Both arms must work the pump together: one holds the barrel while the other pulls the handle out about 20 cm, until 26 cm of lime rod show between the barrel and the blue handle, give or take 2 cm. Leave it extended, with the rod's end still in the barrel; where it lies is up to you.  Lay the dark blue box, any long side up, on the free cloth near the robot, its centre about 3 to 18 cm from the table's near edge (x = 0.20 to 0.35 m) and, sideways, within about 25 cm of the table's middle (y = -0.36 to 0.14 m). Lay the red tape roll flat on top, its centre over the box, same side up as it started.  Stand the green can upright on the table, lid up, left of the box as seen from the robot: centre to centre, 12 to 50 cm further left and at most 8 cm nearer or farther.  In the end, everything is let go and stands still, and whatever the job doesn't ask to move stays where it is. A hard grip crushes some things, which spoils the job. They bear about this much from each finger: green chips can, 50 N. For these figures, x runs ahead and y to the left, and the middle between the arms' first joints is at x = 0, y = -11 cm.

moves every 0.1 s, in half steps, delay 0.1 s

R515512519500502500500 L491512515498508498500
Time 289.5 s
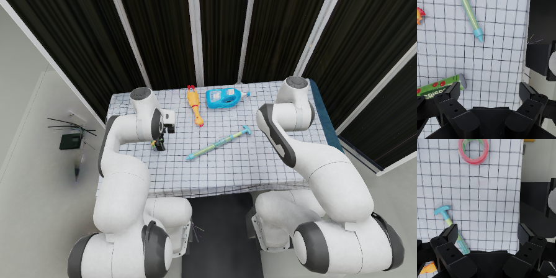C562 R567719373500600500504500400085e572636255 L441723366502600498506498400085e447635250

R527526538500506500500 L480524531498518496500
R540536553500508500500 L471534546496522494500
R540536555500506500500 L472532548496522494500
R536530551500506500500 L477526544496522494500
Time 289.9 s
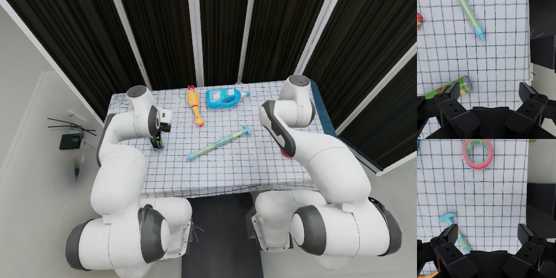C562 R573724380500600500500500400085e571632264 L437728372505600496494497400085e445632259

R538532551500506500500 L475526542496522494500
R538534553500506500500 L473530542496524494500
R540534553500508500500 L473532546496524494500
R538532551500508500500 L475532546496522494500
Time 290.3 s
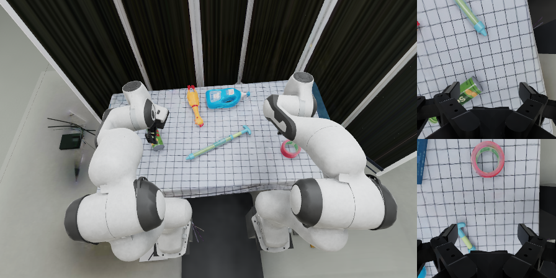C562 R579730389500600500496500400085e571629276 L432733379508599493478495403085e442629272

R538532553500506498500 L475530546496522494500
R538534553500506498500 L475528546498522494500
R538534553500506500500 L475530546498522494500
R540534553500508500500 L475532544496524494500
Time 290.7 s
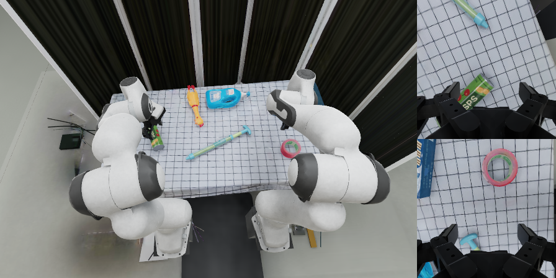C562 R587737400501600500490500400085e572628290 L427740388510599489462494408085e441628287

R538532553500508500500 L475532544496524494500
R536534553500508500500 L475530546496522494500
R536536553500506502500 L475528544497522492500
R538534553500506500500 L473530544495522492500
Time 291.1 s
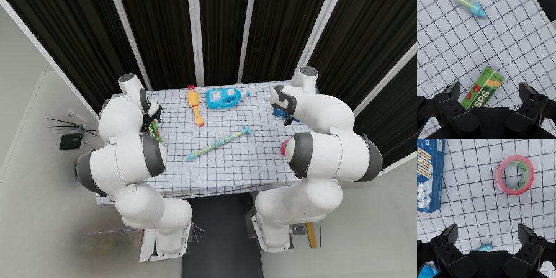C562 R596745411501600499484500401085e574630307 L421747398512598485445494417085e440631304

R538534555500508500500 L473530544494522494500
R536534555500508500500 L473530546496524494500
R536534553500506502500 L475528544496524494500
R540532553500506500500 L473530544496522494500
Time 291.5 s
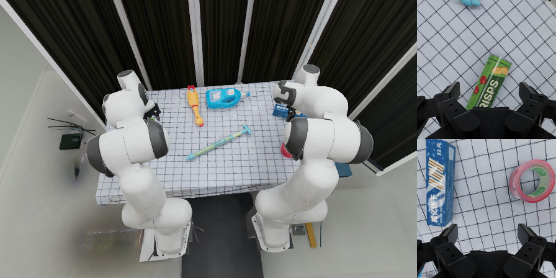C562 R604753422501600499479499402085e576634321 L415754406513597480431495428085e440636318

R540534553500508500500 L473532544496522494500
R536534553500508500500 L475532546497522492500
R536536553500508500500 L473530544497522492500
R538534553502506500500 L473528546496522494500
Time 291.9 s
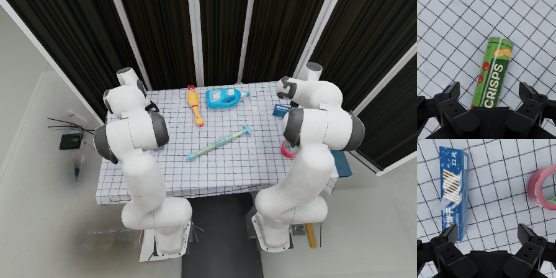C562 R612760432501600499473499404085e579641333 L410761415514596475419496441085e438643331

R534532551500506500500 L477526540496520496500
R522520532 L486518527496514496500
R516514525500504502500 L486514521498512496500
R516512523 L487512519498512496500
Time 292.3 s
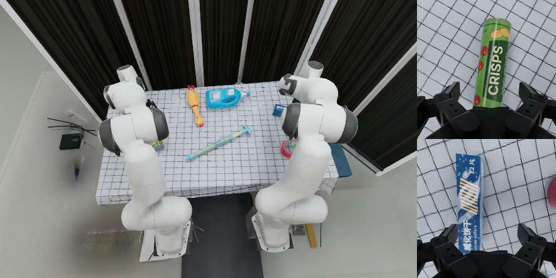C562 R618765440501600499470500405085e582647342 L406765422514595472412498452085e435651340

R520516526500504500500 L486514521498510498500
R515516521 L491514517498508498500
R507510517 L493508514498506498500
R507506513 L493506510498506498500
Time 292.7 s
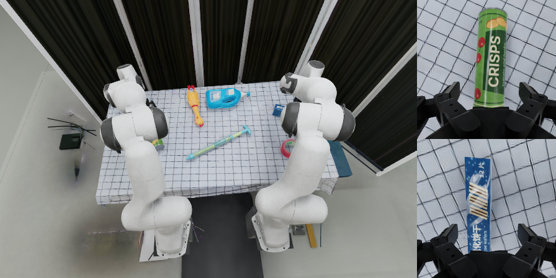C562 R621768445501600500468500405085e583651346 L403768425514594470409500458085e434655344

R509508513500502502500 L493508512498506500500
R509508511 L493508512
R507508511500502502500 L493506510498504500500
R505508510 L493506510498506498500
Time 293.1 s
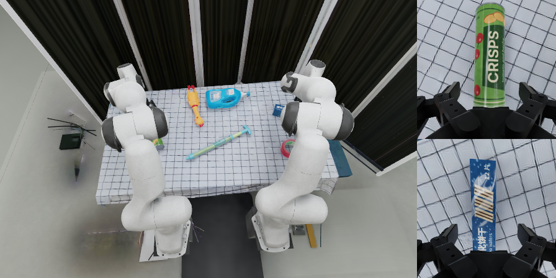C562 R623769447500600500467500406085e584653348 L402769427513594469408500461085e433657346

R501506508 L496504506
R502502504 L498504504
L500500500
hold
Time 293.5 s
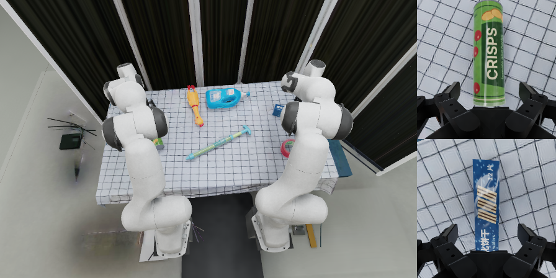C562 R624770448500600500466500406085e584654349 L401770428513594468407500463085e432659347

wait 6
R498522502 L505522488
R496542502500498500500 L510542479500498500500
R498562504500498498489 L512564473
R500564504500498498489 L512566475
R502552502502498500492 L511558481
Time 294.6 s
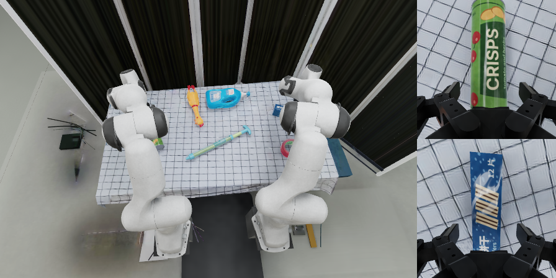C562 R623780448500600499467499405078e585658352 L403779424513594467407500462085e432659347

R500544502 L509552485
R502540500 L507548486
R500532500 L505538488
R500524502 L505530492
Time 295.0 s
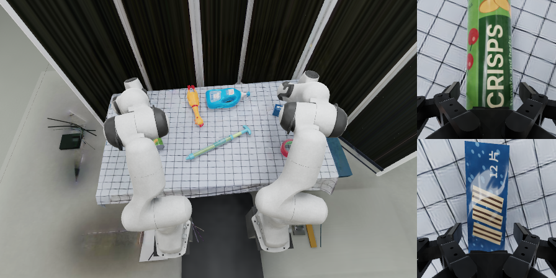C562 R623789448500600499468499405074e586663355 L405789420513594467407500462085e432661349

R502508504500500498460 L502510498502498500460
R500500502500500498460 L500502500502498500460
R500500500500500500460 L500500500502498500460
R500500498500502500460 L502500500500500500460
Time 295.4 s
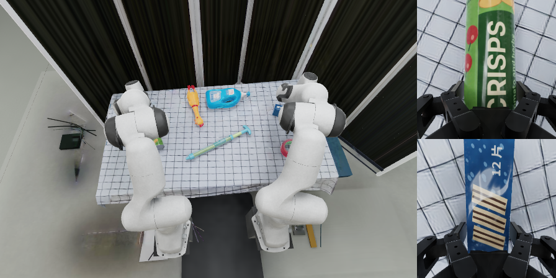C562 R623791448500600500468500405057e586664356 L405791420513594468408500462070e432662349

R502500498500502500460 L502502500500500500460
R500500500500500498460 L502502500500500500460
R500500500500500498461 L500502500500500500460
R500500500500500498461
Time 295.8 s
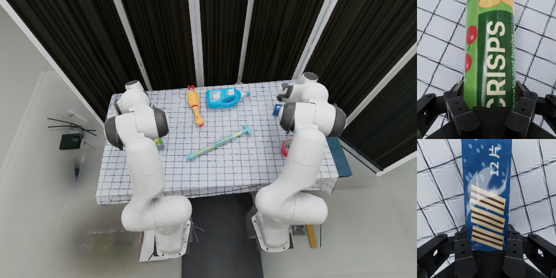C562 R623791448500600500468500405039e586664356 L405791419513594468408500462068e432662349

R500502500500500500461
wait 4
R500484500 L500484500
R500466500 L500466500
R500438498 L500438500
R500420498 L498420496
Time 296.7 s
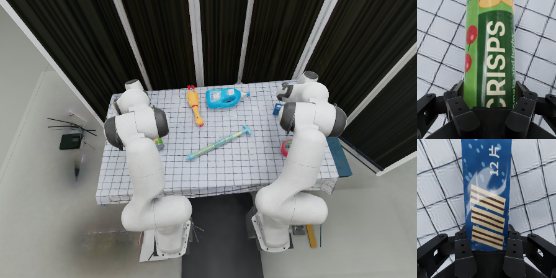C562 R623789448500600500468500405039e586663355 L405790420513594468408500462068e433661349

R500416498 L498414496
R500418498 L498416496
R500452498 L498448496
R500482498 L498480496
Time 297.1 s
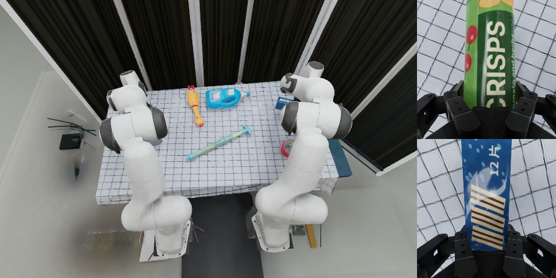C562 R623772448500600500468500405039e585656350 L406773420514594469408500462068e434654343

R500504498 L498504498
hold
R502490502 L498490502
R502494498 L498492498
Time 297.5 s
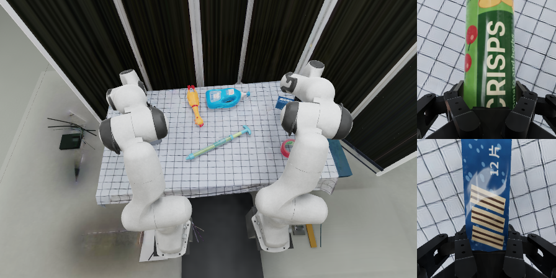C562 R623771448500600500468500405039e585655349 L406772420513594468408500462068e434653342

hold
hold
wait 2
R481500479500498500490 L503496492504496504490
R461500457500494500490 L505492486507492509490
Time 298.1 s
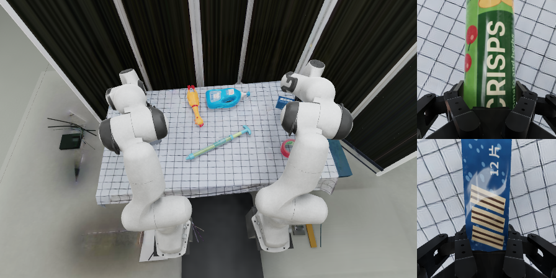C562 R623771448500600500468500405039e585655349 L405771420513594468408500462068e434653342

R446498442500492500490 L510488479509492513490
R448498442502494500490 L512488477507492513490
R456500445502494500490 L510490479507492515490
R473502464 L503494486505496508490
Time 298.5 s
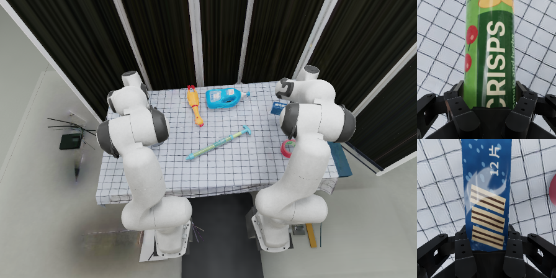C562 R614771439500600499472499404039e581648342 L407769417508596474410495456068e436647336

R469498464500496500490 L503492484507496509490
R463498459500496500490 L505490482507492511490
R448500442500494500490 L510488477509490515490
R465498461 L509490483505494510490
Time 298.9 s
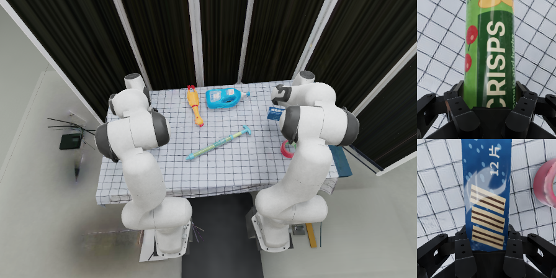C562 R607771430500600498475498403039e579643337 L407768414502598479413491452068e438643331

R471500464502496498490 L503492484505494510490
R467500458502494500490 L503490482507492513490
R448500440500492500490 L510486479509492515490
R465496459 L509490483507494509490
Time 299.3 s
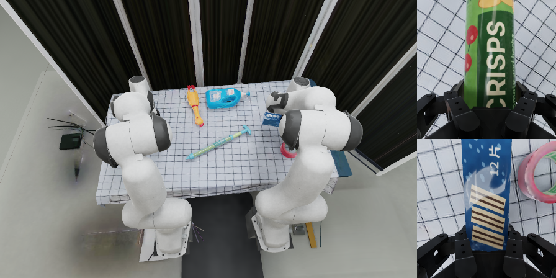C562 R598771420500600499480499402039e576638329 L410766410493598484417485446068e440639324

R470498466502496500490 L501494484505494508490
R465500459502494500490 L501492482507492513490
R448500440502494500490 L510486477509492515490
R465496461 L509488485507494509490
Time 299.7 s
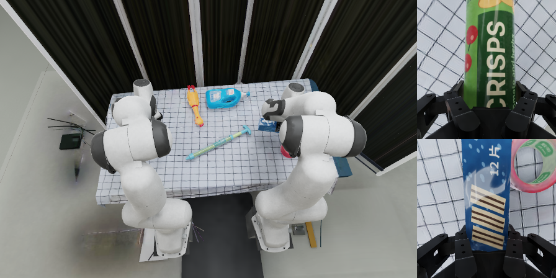C562 R592771412500600499483499401039e574635323 L410764407487598487421482441068e441636319

R471498464500496500490 L503492484505494508490
R467502459500494500490 L501494484507492513490
R448500440500492500490 L512490477509492515490
R465496461 L507492482505494508490
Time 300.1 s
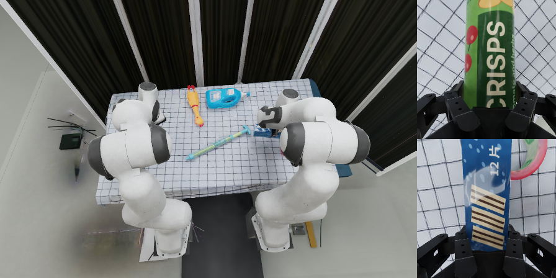C562 R582771402500600499488499401039e573632316 L412762403479597492426479436068e442633313

R471498464502496500490 L501492486505494510490
R467500459500494500490 L503492486507492513490
R450500440500494500490 L512490479509490515490
R465498461 L507492482507494509490
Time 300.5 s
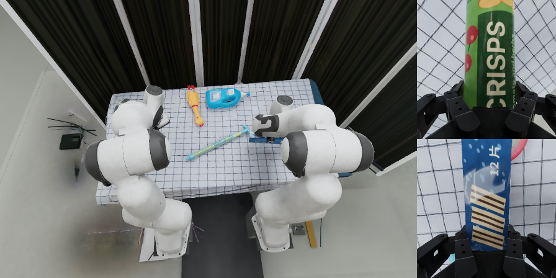C562 R574770393500600499492499400039e571630308 L414760400471596495432476431068e442632308

R470498466502496500490 L501494486507494509490
R465502459502494500490 L505494482507492511490
R448500442502492500490 L510492477507492515490
R465498459 L509492485505494510490
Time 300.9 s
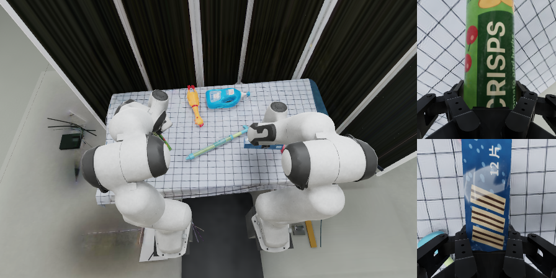C562 R567770384500600499495499400039e570629301 L415759397465593499438475426068e442630303

R470498466500496500490 L505494486505494510490
R465500461500496500490 L503494482507492511490
R448502440500494500490 L510492477509492515490
R465500457 L507492482505494508490
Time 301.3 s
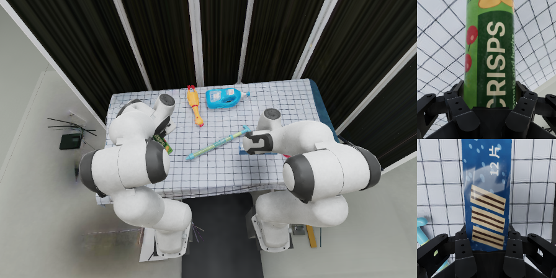C562 R560770377501600499499499400039e570628294 L416758394458591501443474422068e442629300

R472514468502496500490 L505494484505494510490
R468528466500496500490 L505494482507490513490
R453538451500494500490 L510494477509490517490
R465548461 L512494475511490515490
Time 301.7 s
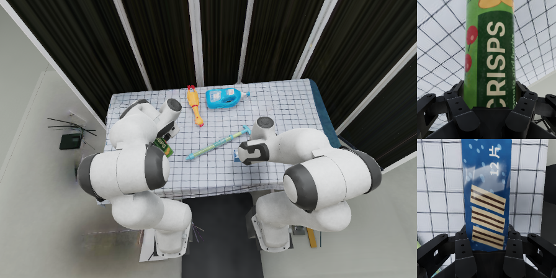C562 R552774367501600499503499400039e568628292 L417757390449586503451474417068e443629296

R480560478502498502490 L508494475511490517490
R489562489 L508494476509492515490
R492548495 L512494475509490517490
R496534500 L512494473513486519490
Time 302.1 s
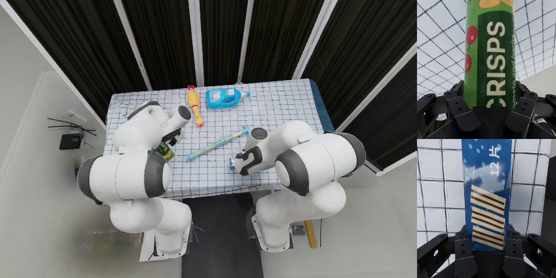C562 R548785362500600499504499400039e565629303 L419756386440580505459475412068e444628293

R500526502 L513494465512486523490
R500520502 L517494465512486523490
R500506502500500500530 L512494467515486521490
R500500502500500500530 L512498469515486521490
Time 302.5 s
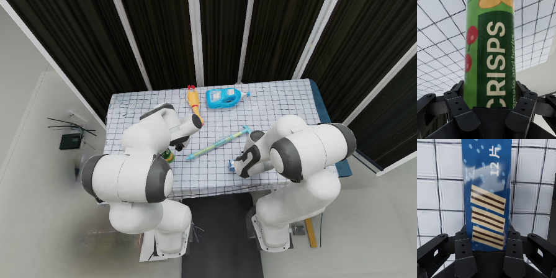C562 R547790362500600500504500400039e564631311 L422754379428569505473478406068e446628292

R500500500500500500530 L514500467513486521490
R500500500500500500523 L514500467512484523490
R502476498500500500514 L516502469512484523490
R502450498500500500505 L516502467512484523490
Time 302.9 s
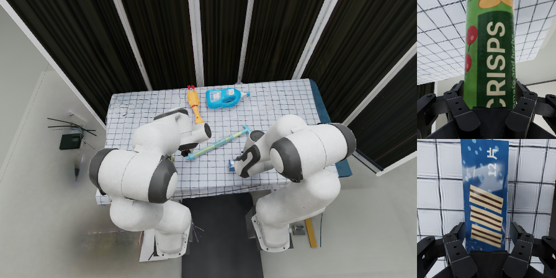C562 R547790362500600500504500400064e564631311 L424754373419558504484485402068e448629294

R504426500 L514504471511486519490
R506426498 L514502473509488517490
R506444498 L510502479507490513490
R529458512 L510502479507490515490
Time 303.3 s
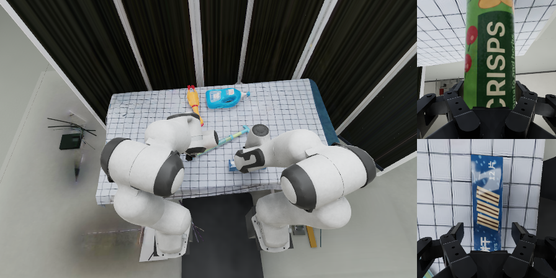C562 R548776363501600500504500400069e568628291 L427755367411545500496492400068e453630301

R548468524 L512502477509488517490
R545480521 L509502483505492512490
R543492521500498500477 L509502491502496506490
R546504523500498500477 L503498490502496504490
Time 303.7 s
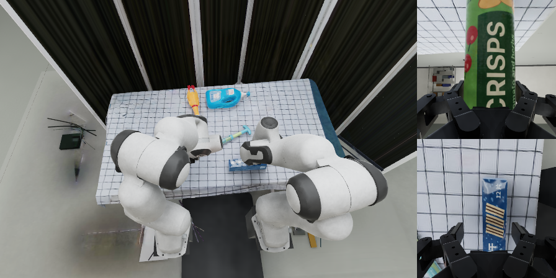C562 R556770367500600500504500400067e570628284 L429755363407536497502497400068e456632306

R568504535500500500480 L501498488504494506490
R569504539500500500490 L505502492
R560502536 L504502496
R560504534
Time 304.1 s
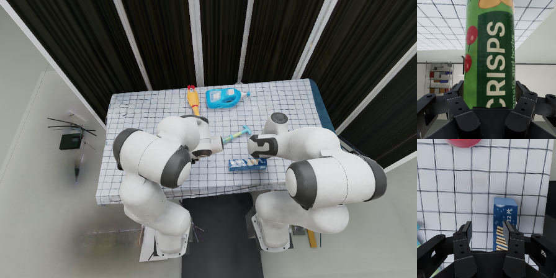C562 R566770373500600500504500400045e571628289 L429755362406534496504500400068e457632308

R564504535
R564504535
R564504535
R564504535
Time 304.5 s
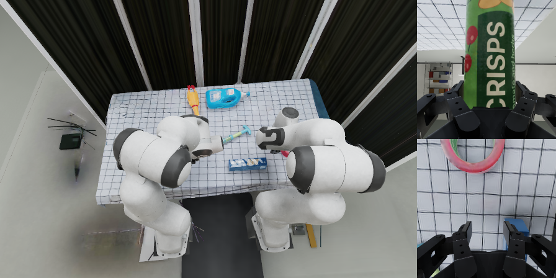C562 R581771380500600500504500400046e573628297 L429755362406534495505499400068e457632308

R564504535
R562504533
R562504533
R562504535
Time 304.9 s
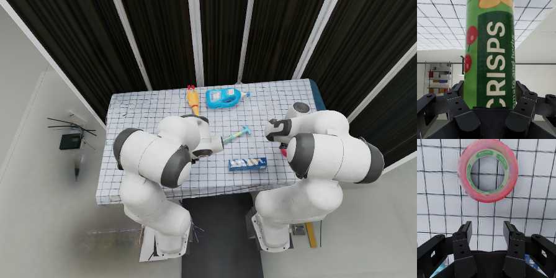C562 R594772387501600500504500400046e575629305 L429755362406534495505499400068e457632308

R556504532
R535502521
R525502516
R525502514
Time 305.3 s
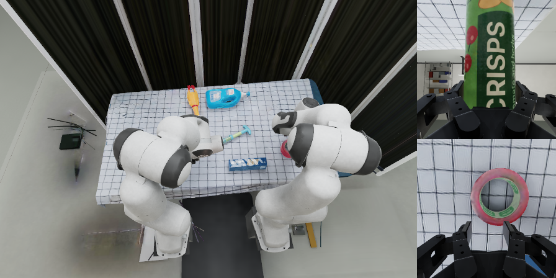C562 R604772393500600500504500400046e577631312 L429755362406534495505499400068e457632308

R531502516
R525502512
R515500509
R514502507
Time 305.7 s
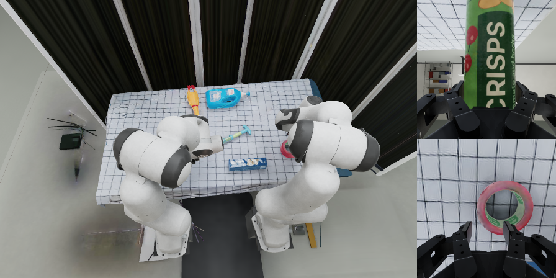C562 R609772396500600500504500400046e578632315 L429755362406534495505499400068e457632308

R516502507
R513502509
R512502507
R512502507
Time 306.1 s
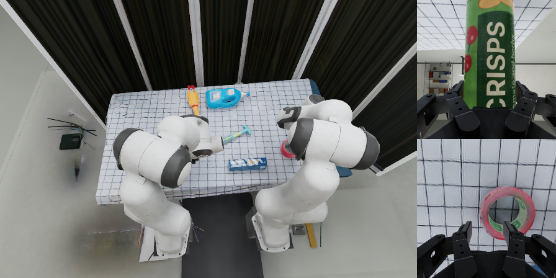C562 R612772397500600500504500400046e579633317 L429755362406534495505499400068e457632308

R508502503
hold
hold
hold
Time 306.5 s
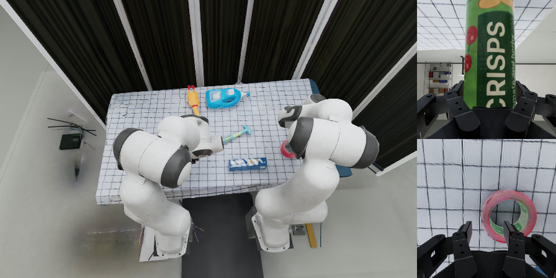C562 R613772398500600500504500400046e579633318 L429755362406534495505499400068e457632308

R498520500 L500514500
R496540502 L500526500
R496566502 L500534500
R496572504 L500530504
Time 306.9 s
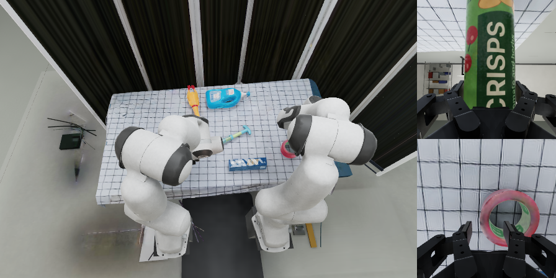C562 R612778397500600499505499400046e579635321 L429758361406534495505499400068e458633310

R500544504 L500516506
R502530504 L500510504
R502526504 L498510504
R500532500 L500514502
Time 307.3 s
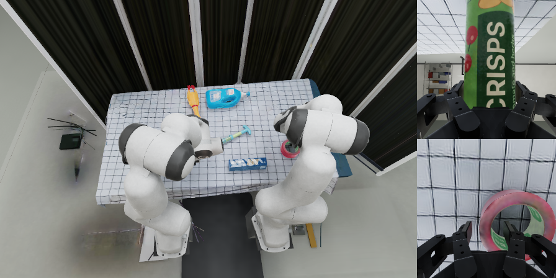C562 R612787398500600500504500400046e580639329 L429761361406534495505499400068e459635313

R500526504 L500514504
R500506506500500500460 L500508504500500500518
R500500502500500500460 L500504504500500500518
R500502500500500500460 L498502502500500500518
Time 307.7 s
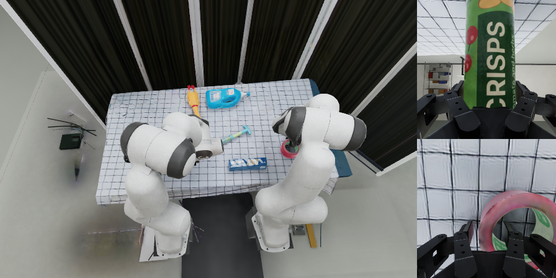C562 R612791398500600500505500400038e581641333 L429762361406534495505499400071e460635315

R500500500500500500467 L500502502500500500512
R502500500500500500476
R500500500500500500482
R500500500500500500482
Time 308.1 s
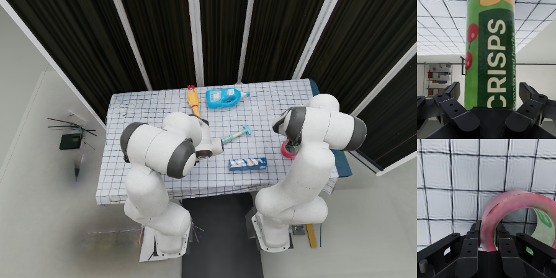C562 R612791398500600500504500400018e581641333 L429762362406534495505499400085e460635315

R500500500500500500482
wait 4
R500486500 L520494501500502498500
R500472500 L540484501500502496500
R500450500 L552476500501500486500
